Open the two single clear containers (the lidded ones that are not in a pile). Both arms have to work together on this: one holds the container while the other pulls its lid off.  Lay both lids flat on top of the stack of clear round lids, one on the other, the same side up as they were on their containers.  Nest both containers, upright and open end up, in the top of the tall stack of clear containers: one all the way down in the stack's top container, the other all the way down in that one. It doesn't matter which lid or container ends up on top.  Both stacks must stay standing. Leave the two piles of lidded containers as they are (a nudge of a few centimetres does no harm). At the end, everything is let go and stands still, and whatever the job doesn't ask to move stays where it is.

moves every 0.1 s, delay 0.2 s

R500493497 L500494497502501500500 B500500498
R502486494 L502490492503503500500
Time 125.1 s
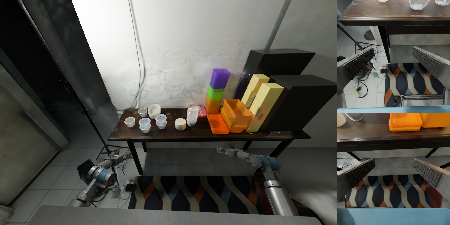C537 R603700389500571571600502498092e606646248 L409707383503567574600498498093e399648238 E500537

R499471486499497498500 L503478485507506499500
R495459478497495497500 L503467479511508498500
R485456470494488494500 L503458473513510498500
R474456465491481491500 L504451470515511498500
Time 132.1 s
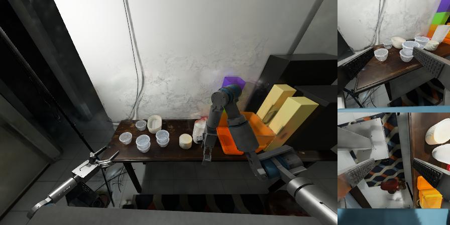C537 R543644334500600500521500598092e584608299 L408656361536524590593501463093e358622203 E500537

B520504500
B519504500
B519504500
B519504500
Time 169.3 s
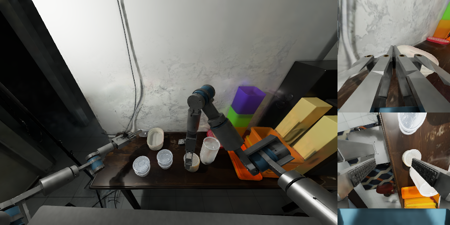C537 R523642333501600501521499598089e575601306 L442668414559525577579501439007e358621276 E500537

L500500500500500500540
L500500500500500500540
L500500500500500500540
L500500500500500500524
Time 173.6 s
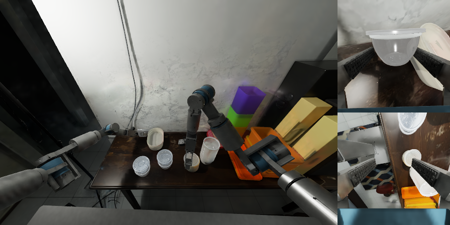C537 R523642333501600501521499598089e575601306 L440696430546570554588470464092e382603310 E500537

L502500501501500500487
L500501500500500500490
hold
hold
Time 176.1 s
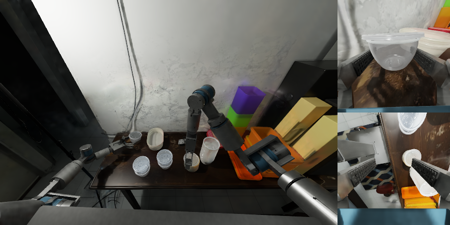C537 R523642333501600501521499598089e575601306 L430689415564528572575500434083e379628281 E500537

hold
L501504500
L500508500501500500500
L500511500
L500510501501500498500
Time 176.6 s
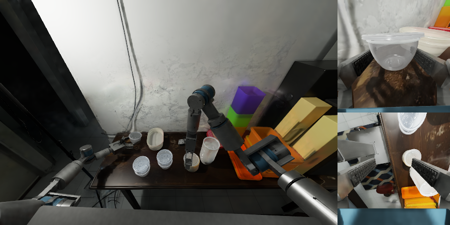C537 R523642333501600501521499598089e575601306 L430691415564528572575501434083e380628283 E500537

L501507501
L501503502
L501502501500500500514
L501500501500500500505
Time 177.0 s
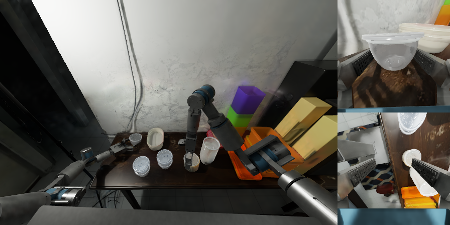C537 R523642333501600501521499598089e575601306 L430695415564527572575500434083e383626287 E500537

hold
hold
hold
hold
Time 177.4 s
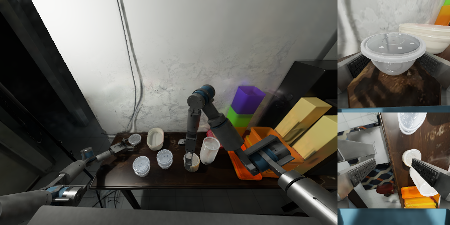C537 R523642333501600501521499598089e575601306 L431695415564526572575500434088e383625288 E500537

L500500500500500500505
L500500500500500500505
hold
hold
hold
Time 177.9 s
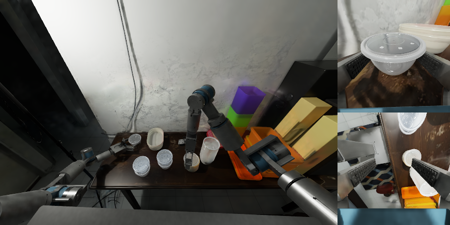C537 R523642333501600501521499598089e575601306 L431695415564526572575500434091e383625288 E500537

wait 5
L499500500
L499501499
L499502498
L498502498
L499501499500500500484
L500500500500500500484
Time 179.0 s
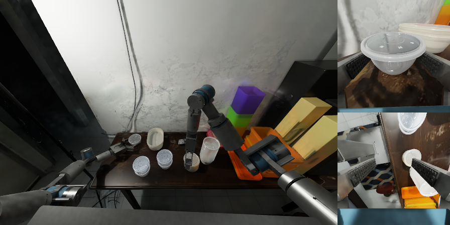C537 R523642333501600501521499598089e575601306 L430696415564526572575500433091e383625288 E500537

L500500500500500500488
L500500500500500500491
L500500500500500500491
L500500500500500500491
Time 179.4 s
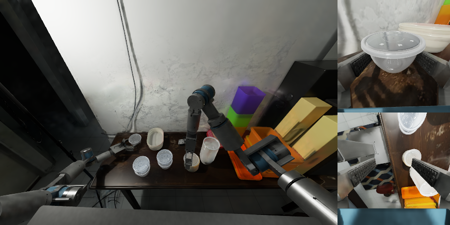C537 R523642333501600501521499598089e575601306 L430695415564526572575500433085e383625288 E500537

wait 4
L499495499
L499490499
L499491497
L499491497
L499495498
hold
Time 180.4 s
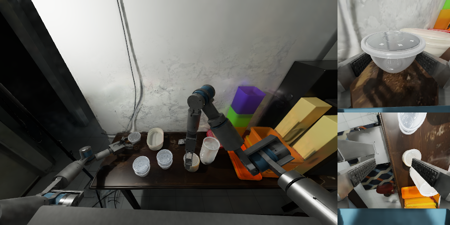C537 R523642333501600501521499598089e575601306 L430690415564525573575500434085e381628284 E500537

hold
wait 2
L499494500
L499487499
L501472494
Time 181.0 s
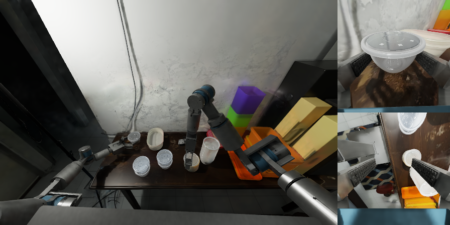C537 R523642333501600501521499598089e575601306 L430688415564525573575500434085e379629280 E500537

L504460490500501501490
L517458480501504501490
L528459472501505501490
L539470465500506501490
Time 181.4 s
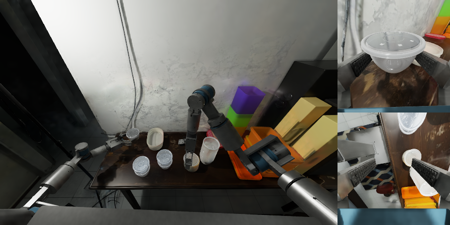C537 R523642333501600501521499598089e575601306 L431674412565525572574499433085e372629273 E500537

L544480463500507501490e490502479
L546485462500508501490e497504482
L547485462501508501490
L547485462501507501490
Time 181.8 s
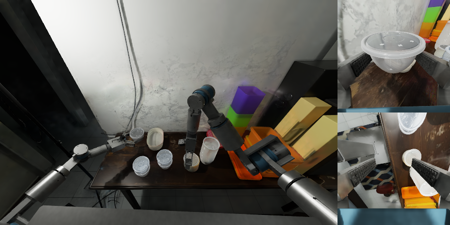C537 R523642333501600501521499598089e575601306 L450661396572525564567499426085e363629263 E500537

L548486462500507501490
L548488462501508501490
L548490462501508501490
L548493461500507500490e518514489
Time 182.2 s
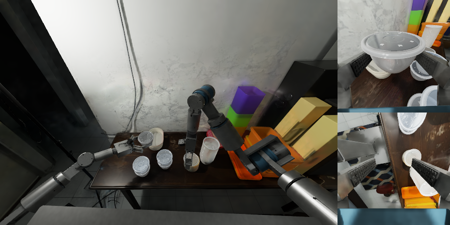C537 R523642333501600501521499598089e575601306 L467656381578526558560500420085e362629259 E500537

L549495461501508500490e523516488
L550499461500508500490
L550501462500507500490
L550504461500507500490
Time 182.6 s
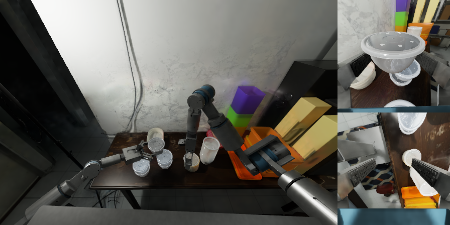C537 R523642333501600501521499598089e575601306 L490653362584526547549501413085e369635254 E500537

L550506461500508500490
L545506465500507500490e519508496
L539506470500506500490
L526504479500504500490
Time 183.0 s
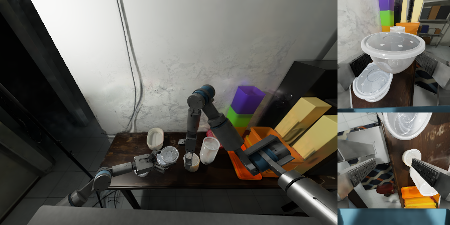C537 R523642333501600501521499598089e575601306 L510655345589526538539501408086e379640251 E500537

L516503487
L507502494
Le499500502
Le497499504
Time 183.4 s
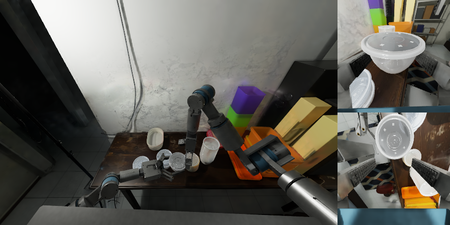C537 R523642333501600501521499598089e575601306 L517657339590526535536501407086e384642249 E500537

hold
hold
hold
R499505500
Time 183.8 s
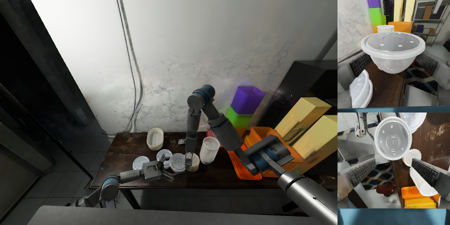C537 R523642333501600501521499598089e575601306 L518657338590526535536500407086e383642249 E500537

R499511499
R500519499
R500524499
R499523499
R497519500e495513489
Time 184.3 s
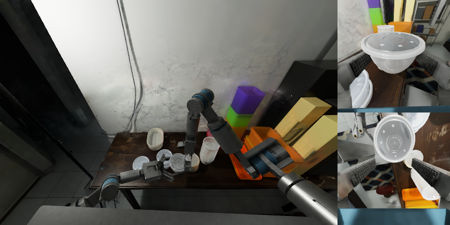C537 R522647332500600500521500598089e576604304 L518657338590526535536500407086e383642249 E500537

R494510501e490508491
R491503500
R492500501
R493500501
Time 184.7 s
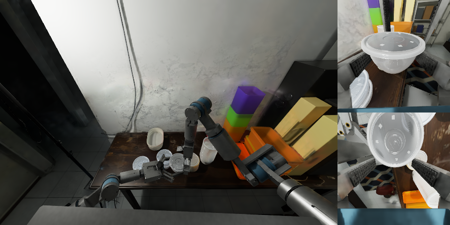C537 R521655333501600500521500598089e574608301 L518657338590526535536500407086e383641249 E500537

R495500500
R497500500
R498500500500499500460
R499499500500499500460e494502496
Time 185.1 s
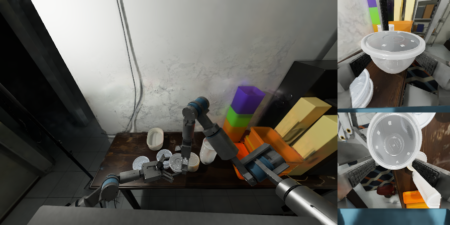C537 R520655333501600500522500598090e573608300 L517658338590527535536501407086e383641249 E500537

R499499499500499500460e494503496
R498499499500500501460
R499500500499500500460
hold
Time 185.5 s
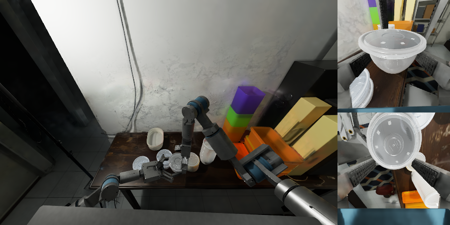C537 R520654333501600500521499598089e571608300 L517658338590527535536500407086e383641249 E500537

hold
hold
hold
R500498499
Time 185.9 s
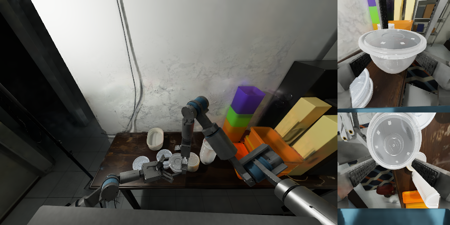C537 R520654333502600499521500598089e571607300 L517658338590527535536500407086e383641249 E500537

R501495499
R501494500
R501493500
R501488499
R501483499500499501487
R500483500500499501489
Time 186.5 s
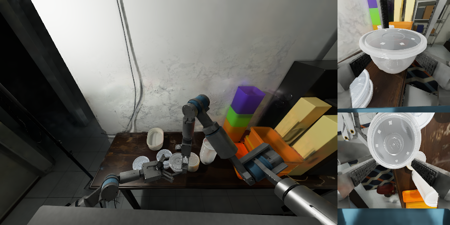C537 R521651333502600499522500598085e571606301 L517657338590526535536500407086e383641249 E500537

R501485500500500500490e492494501
R501492500500500500490e493498499
hold
hold
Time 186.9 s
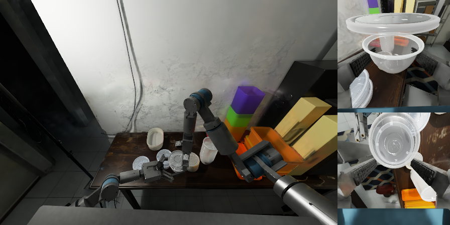C537 R520645333500600500520500598085e570604302 L517657338590526535536500407086e383641249 E500537

hold
hold
hold
hold
R501506499
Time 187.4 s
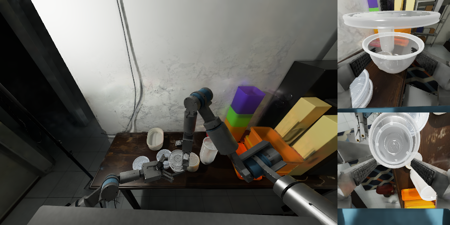C537 R520645333500600500520500598085e569604302 L517657338590526535536500407086e383641249 E500537

R503512499
R503513499
R503512499
R502509499
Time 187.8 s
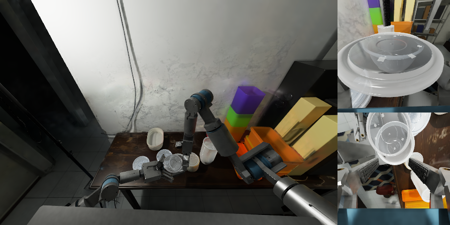C537 R520648333499600500520500598074e570606301 L517657338590526535536500407086e383641249 E500537

R501506500
R500500500
R500500500
hold
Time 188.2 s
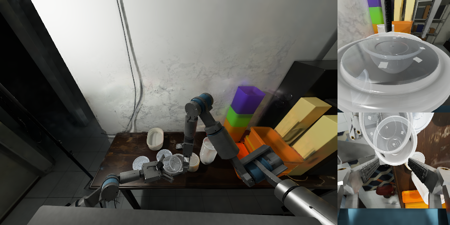C537 R520650332499600500520500598074e571608300 L517658338590527534536500407086e383641249 E500537

hold
R500496500500500500519
R501492500500500500519
R500487497500500500514 L502500501
R498482495 L504500501e500499505
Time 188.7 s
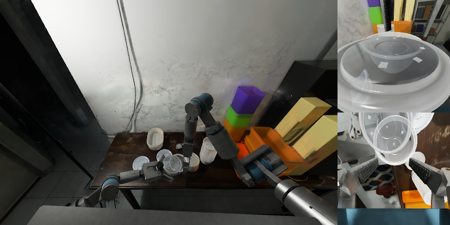C537 R521650332500600499520500598088e570607300 L517658338590527534536500407086e383641249 E500537

R497485495 L507500500e503500505
R497490495 L510500500
R498496497 L511500500
L511499500
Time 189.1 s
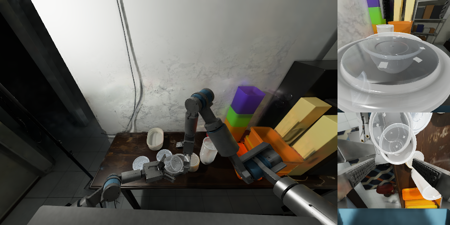C537 R520644330500600500519500598091e569605301 L520657338590526535536500407086e385642250 E500537

L508499500
L506500500
L503500500
hold
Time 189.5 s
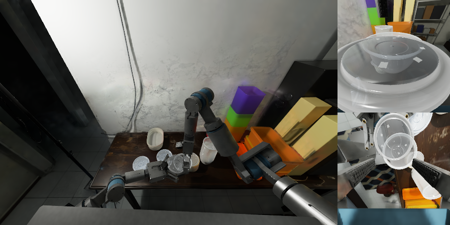C537 R520644330500600500519500598091e569604301 L524657338590526535536500407086e388643250 E500537

hold
hold
R499506501500500502500
R498513501501500504500
R498517500501500505500
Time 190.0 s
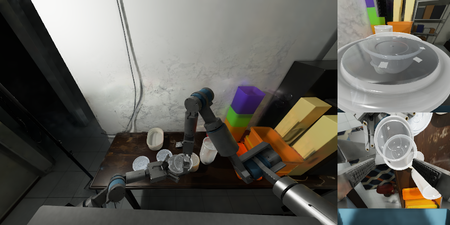C537 R520644330500600500519500598091e569605301 L524657338590527535536500407086e389643250 E500537

R498518500500500505500
R498515500
R498511500
R496505501
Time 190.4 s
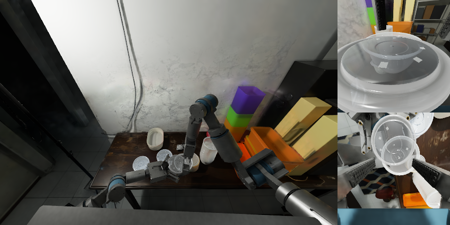C537 R519650330493600501520500598091e572610298 L524657338590527535536500407086e389643250 E500537

R494501501
R496500501
hold
R500500500500500500483
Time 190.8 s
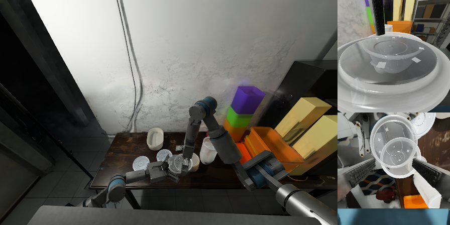C537 R517652331492600500520501598091e572611297 L524658338590527535536501407086e389643250 E500537

R500500500501500500482
R500500500501500500486
R500500500500500500487
R500500500500500500488
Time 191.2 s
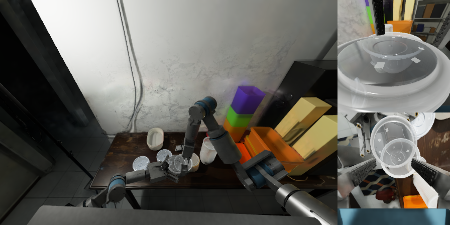C537 R517651331492600502520500598087e572611297 L524658338590527535536501407086e389643250 E500537

R500500500500500500488
hold
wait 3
R500497500500500500514
R500494500500500500507
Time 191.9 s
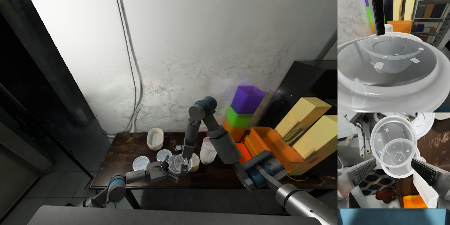C537 R517651331492600501520500598087e572611297 L524658338590527535536501407086e389643250 E500537

R501492500500500500506
R502492500
R505495499
R509498499
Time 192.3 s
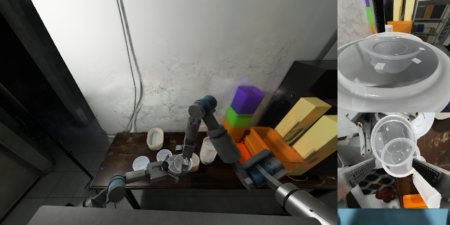C537 R518650331493600501519500598091e572610298 L524658338590527535536500407086e389643250 E500537

R506500499
hold
hold
hold
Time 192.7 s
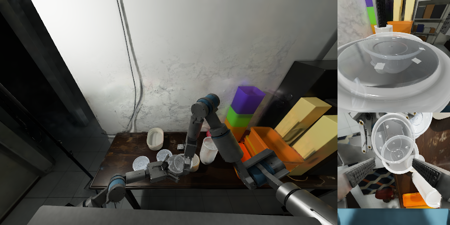C537 R519648331493600502519500598091e573611298 L524658338590527535536500407086e389643250 E500537

R500502498500506500500
R500504496500512500500
R500506497500507500500
R499507499
R499506500
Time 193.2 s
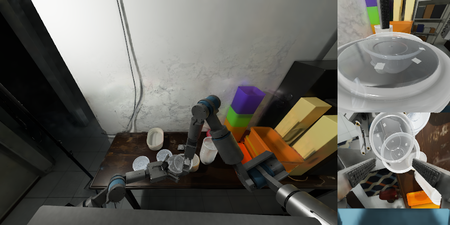C537 R520649330493600502529500596091e572612297 L524658338590527535536500407086e389643250 E500537

R499505500
R499504500
R499502500
R498501501
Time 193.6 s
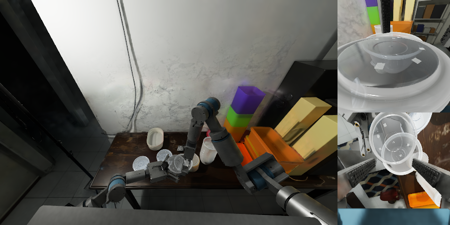C537 R519651329492600502530500595091e572613296 L524658338590527535536500407086e389643250 E500537

R497502501
R496501501
R496500501
R496500501
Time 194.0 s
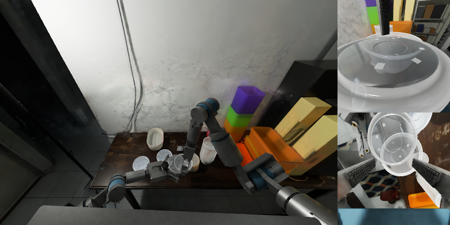C537 R518652330492600502530500595091e572613296 L524658338590527535536500407086e389643250 E500537

R497500501
R498500501500500500483
R499500500500500500483
R500500500500500500485
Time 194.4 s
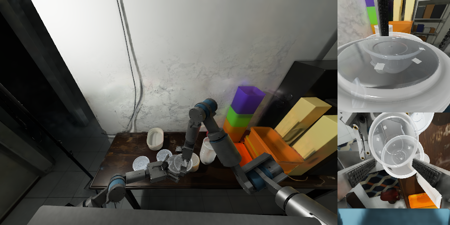C537 R517653330493600501530501595090e571613295 L524658338590527535536500407086e389643250 E500537

R500500500500500500487
R500500500500500500487
R500500500500500500487
R501496500499501497490
R501492500499501494490
R505488503499508495490 Le495499504
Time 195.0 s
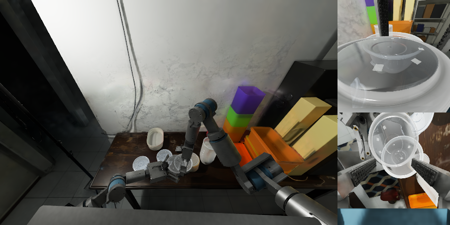C537 R517652330493600501530501595088e571612296 L524658338590527535536500407086e389643250 E500537

R511487506499515497500 Le495498505
R514491512500524498500 L494501498
R500500500500500500500 L500500500
R500500500500500500500 L500500500
